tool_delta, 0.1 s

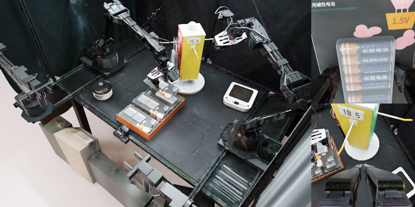R 284 607 921, -28 80 53, 89 1 45, 0. L 32 845 943, 7 100 2, -74 7 -67, 50. Camera 963, 0 73 69, 100 0 0

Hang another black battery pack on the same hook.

R500500500500500500500 L484507473512519490487
